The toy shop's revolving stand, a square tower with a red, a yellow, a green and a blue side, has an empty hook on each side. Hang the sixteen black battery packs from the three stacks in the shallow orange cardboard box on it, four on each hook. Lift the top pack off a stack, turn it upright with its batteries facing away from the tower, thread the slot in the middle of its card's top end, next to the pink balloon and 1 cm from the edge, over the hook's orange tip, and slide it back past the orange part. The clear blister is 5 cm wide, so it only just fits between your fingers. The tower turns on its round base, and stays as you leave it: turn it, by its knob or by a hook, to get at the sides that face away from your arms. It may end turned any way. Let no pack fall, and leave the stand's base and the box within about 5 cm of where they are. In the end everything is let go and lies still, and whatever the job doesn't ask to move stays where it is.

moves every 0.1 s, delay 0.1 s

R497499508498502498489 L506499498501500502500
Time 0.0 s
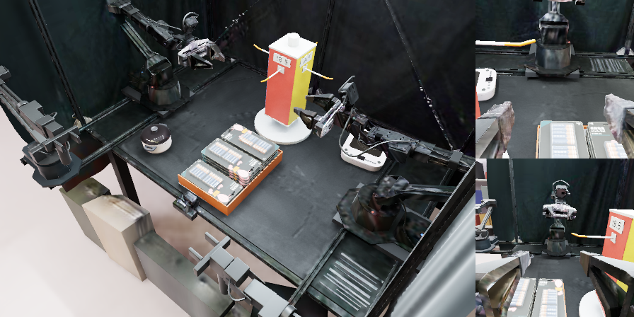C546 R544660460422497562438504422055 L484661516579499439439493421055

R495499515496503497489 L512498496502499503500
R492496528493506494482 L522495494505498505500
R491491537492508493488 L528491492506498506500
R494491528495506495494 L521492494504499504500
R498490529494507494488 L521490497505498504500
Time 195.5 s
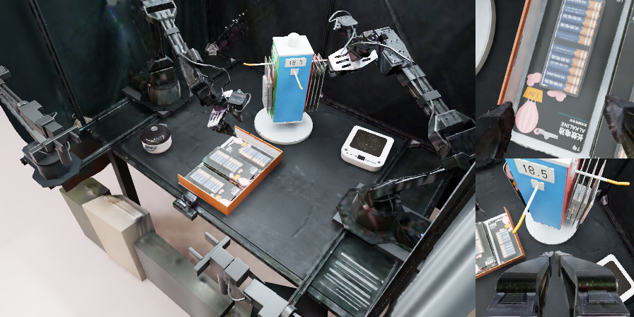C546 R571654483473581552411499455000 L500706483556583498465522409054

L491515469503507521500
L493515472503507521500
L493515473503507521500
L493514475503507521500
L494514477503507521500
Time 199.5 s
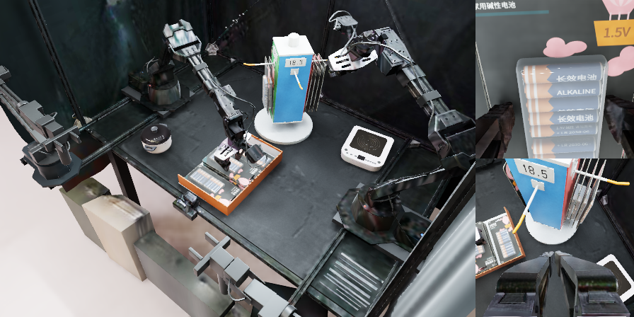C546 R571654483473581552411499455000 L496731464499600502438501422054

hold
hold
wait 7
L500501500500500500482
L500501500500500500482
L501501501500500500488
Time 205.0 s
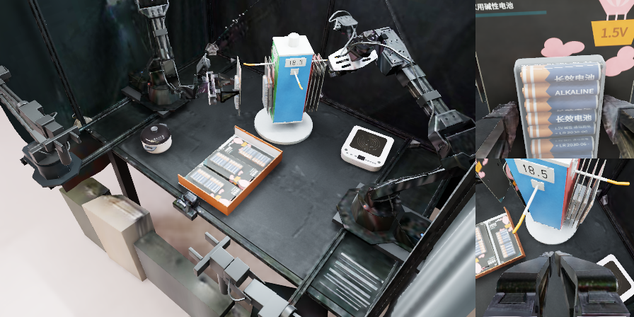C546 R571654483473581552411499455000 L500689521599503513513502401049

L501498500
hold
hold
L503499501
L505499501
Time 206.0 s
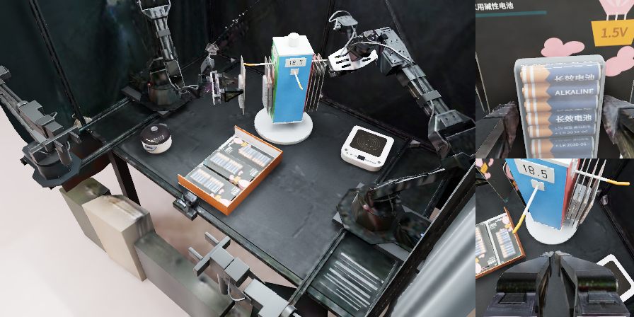C546 R571654483473581552411499455000 L504689522599502512512504401049

L516502499
L521501499
L524500499
L519498499
L517497499
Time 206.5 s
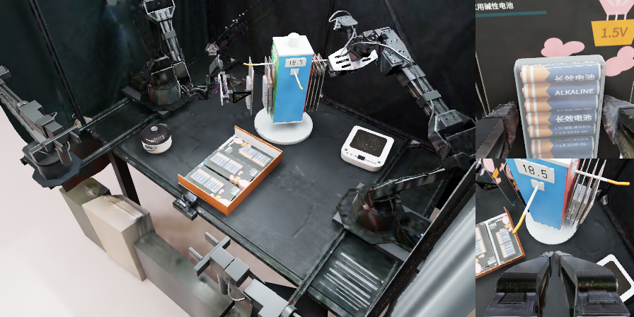C546 R571654483473581552411499455000 L511691523599502512512504401049

L516498498
L516497499
L514498500
L512498500
L511498499
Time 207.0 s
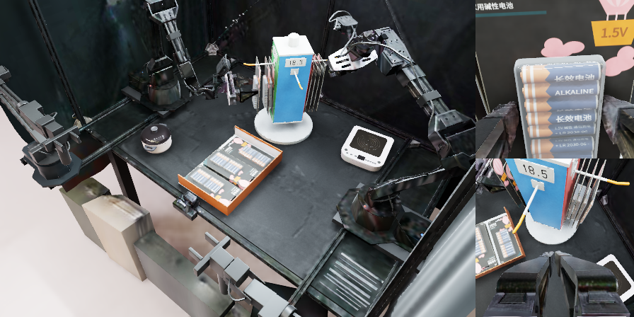C546 R571654483473581552411499455000 L517691524599502512512504401049

L511498499
L511499499
L509499499
L506498499
L503499499
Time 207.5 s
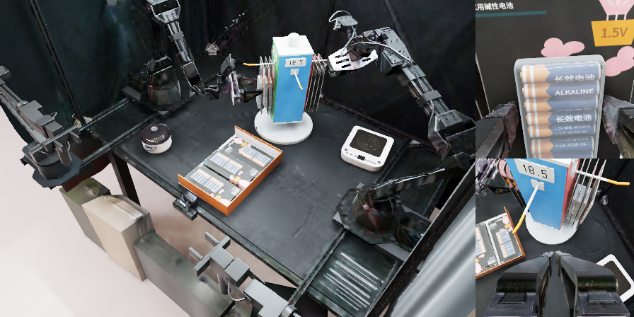C546 R571654483473581552411499455000 L520691524599502512512504401049

L502499499
L502498499
L502498499
L502499499
L501499499
hold
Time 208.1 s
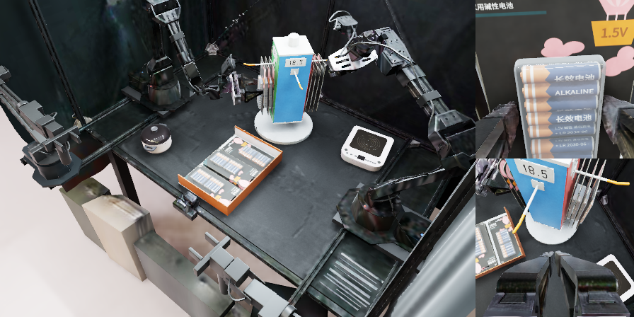C546 R571654483473581552411499455000 L521691524599502512512503401049

hold
hold
L500499500499500499514
L500499500499500499507
L500499500500499499505
hold
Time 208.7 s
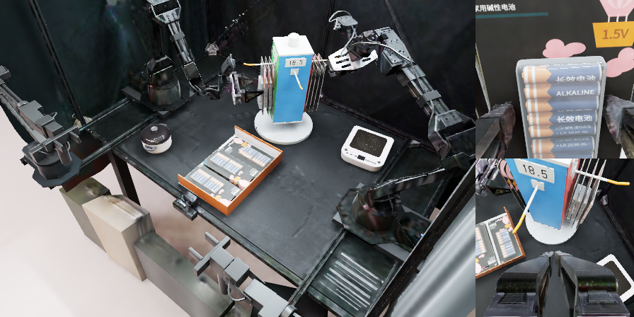C546 R571654483473581552411499455000 L521691524599502512512502401054

hold
hold
L490500498
L481500497
L475501494502502504500
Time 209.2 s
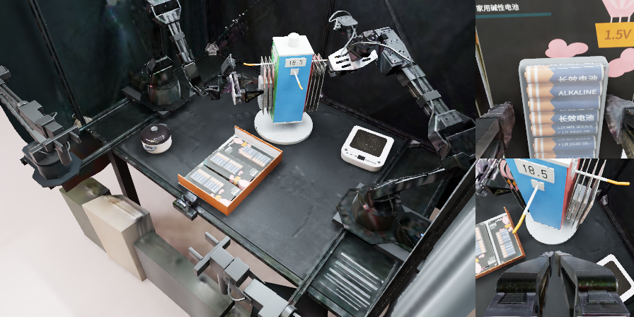C546 R571654483473581552411499455000 L520691524599501514514501401054

L474503494504503509500
L480505493507505515500
L486508491508506519500
L490510489508507521500
L491510485507508521500
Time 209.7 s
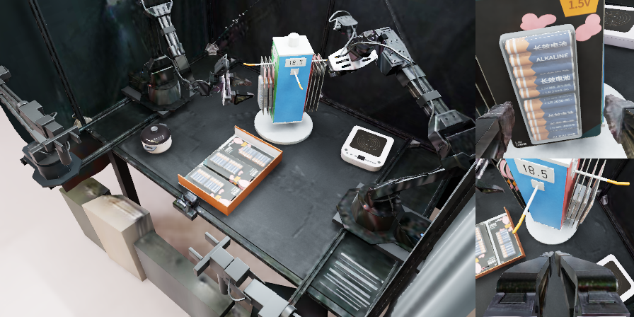C546 R571654483473581552411499455000 L512692520598518509507513401054

L493509481506508520500
L494509480506508520500
L495509478506509520500
L496509477506509521500
L497510477505508520500
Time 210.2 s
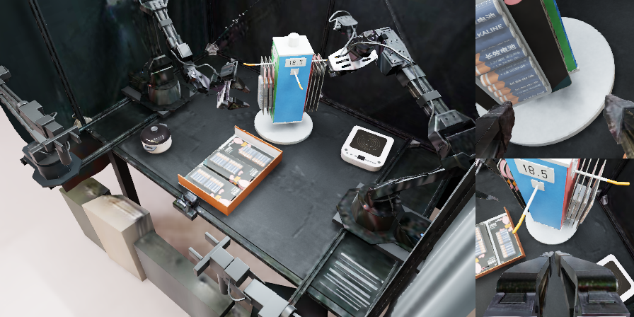C546 R571654483473581552411499455000 L510697513588547502488527405054

L498511478504508520500
L500513478504508520500
L500513478504508521500
L501513478504508521500
L501513477504508520500
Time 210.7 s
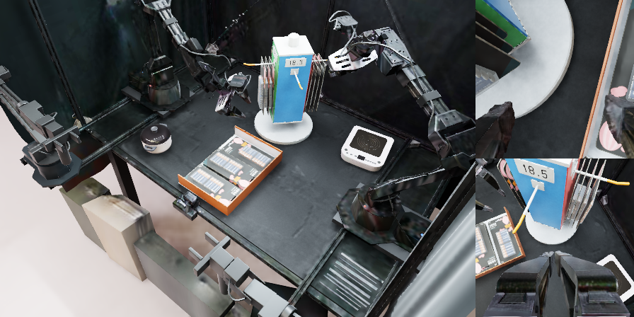C546 R571654483473581552411499455000 L509703504569572498465531411054

L501513477504508520500
L501513477503509520500
L502513477503509520500
L503512478503509520500
L503511478503509519500
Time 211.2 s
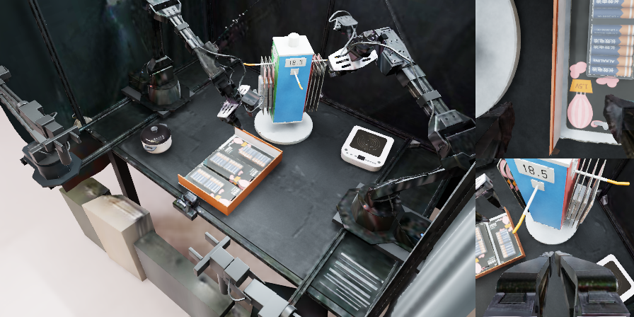C546 R571654483473581552411499455000 L509710495543590498443525422054

L503511479502509519500
L503510479502509519500
L504510480502509519500
L503509479502510519500
L504508480502510519500
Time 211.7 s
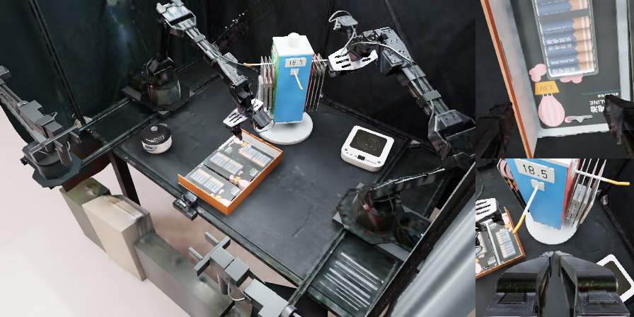C546 R571654483473581552411499455000 L509717487512599501426510434054

L504503486501527512500
L504497493500543505500
L503494496498553501500
L503493497497554499500
L503493496497555499500
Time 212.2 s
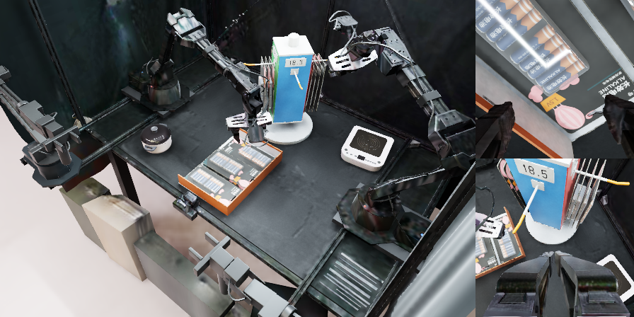C546 R571654483473581552411499455000 L509720483498600504401498486054

L503493497497554499500
L502493497497555499500
L502493497497555499500
L501494498498555500500
L501494498498555500500
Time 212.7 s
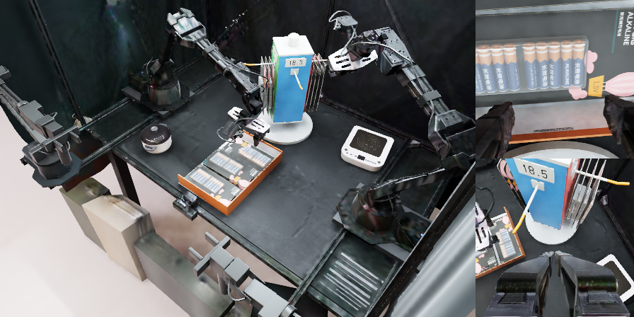C546 R571654483473581552411499455000 L509720482498600503428496569054

L501493498497555499500
L501493498497555499500
L501494498497554499500
L500494499498554500500
L500493499498555500500
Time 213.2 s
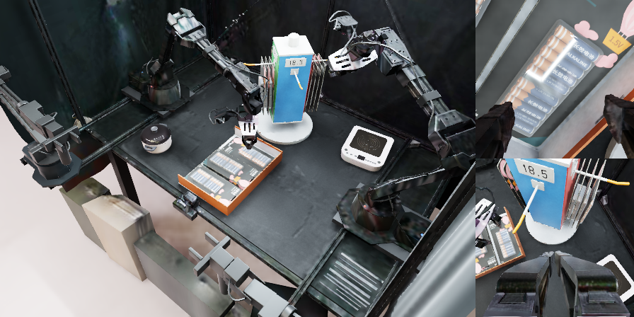C546 R571654483473581552411499455000 L509720482498600503510498599054

L500494500498555500500
L501504501498534500500
L501513502498512499500
L502518502
L500514502
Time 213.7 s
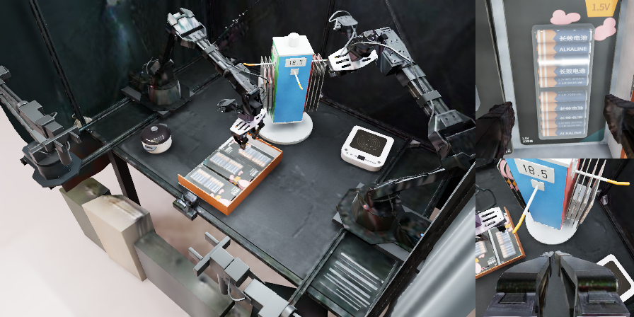C546 R571654483473581552411499455000 L509723482499600502562499579054

L500512502
L500511502
L501511502
L501509502
L501508503
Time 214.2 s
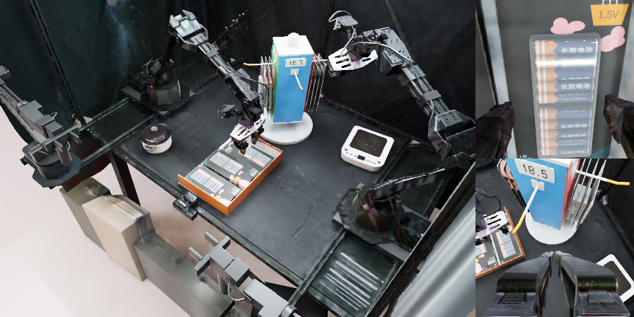C546 R571654483473581552411499455000 L509728482499600501562499579054

L500507503
L500507503
L500507502
L500504502
L500501502
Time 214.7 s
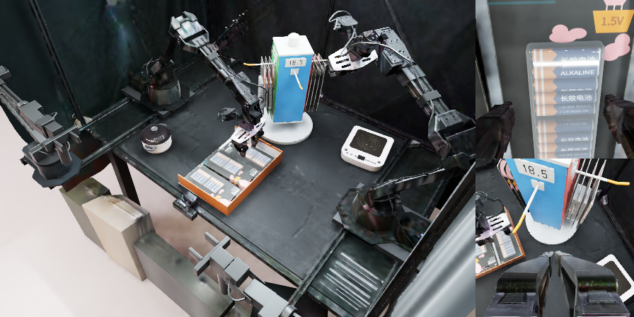C546 R571654483473581552411499455000 L509732483499600501562499579054

L500499502
L500499502
L500499502
L500499502
hold
L500498501
L500497500
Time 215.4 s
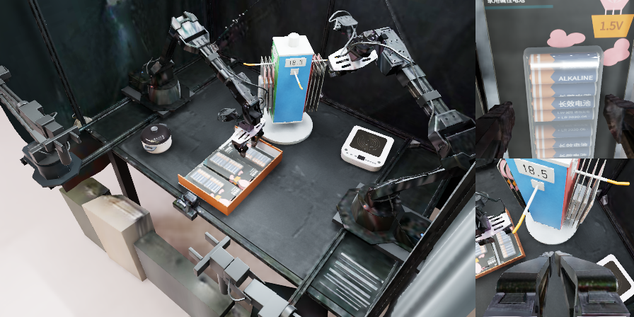C546 R571654483473581552411499455000 L509733483499600501562500579054

L500497499
L501496499
L501496499
L501496499
L501498499
hold
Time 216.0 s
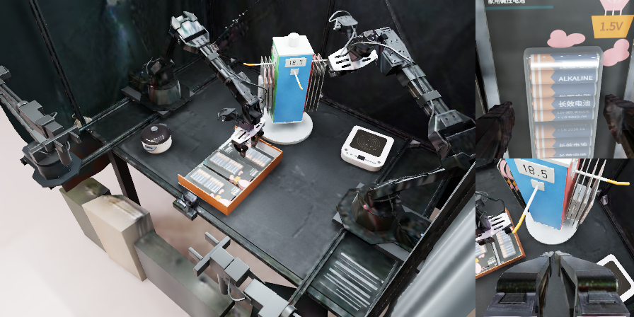C546 R571654483473581552411499455000 L509733483499600501562500579054

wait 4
L502500501500502500500
L504501501500503500500
L505501501
L504502501
L502506500
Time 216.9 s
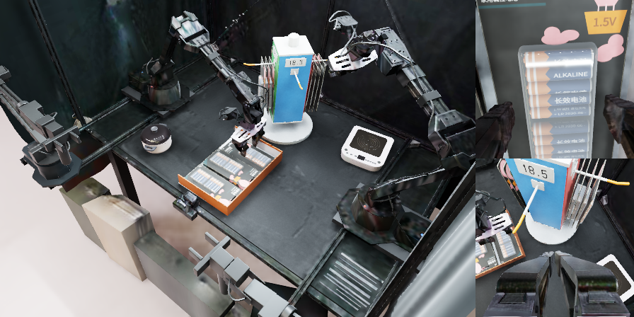C546 R571654483473581552411499455000 L510732484499600501564500577054

L501509500
L501512499
L500514500
L498516501
L498515502
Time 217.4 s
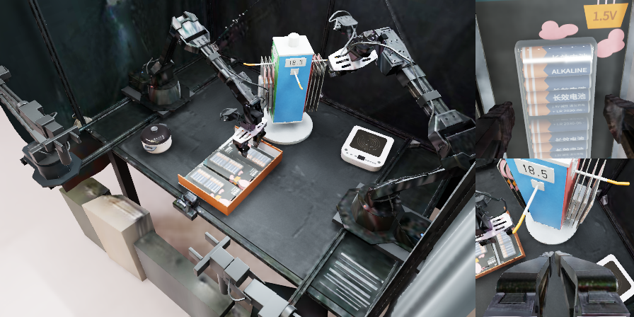C546 R571654483473581552411499455000 L511733483500600500564500577054

L498515503
L497515503
L496513503502500502500
L496511503
L497511504
